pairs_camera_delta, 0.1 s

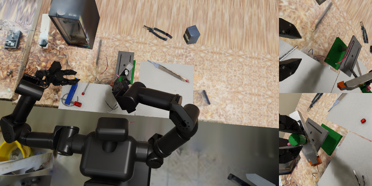R -108 -80 1272, -9 -40 91, -90 42 9, 29. L -395 -101 1361, 63 -8 77, 46 84 -29, 48. Camera 1445, 0 -28 -96

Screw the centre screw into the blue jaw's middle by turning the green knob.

R: position x=-1 y=+1 z=+0 rotation rx=+0.6 ry=-0.7 rz=-3.7 grip=-29 | L: position x=-9 y=+2 z=+2 rotation rx=-3.3 ry=-3.1 rz=-1.3 grip=+1
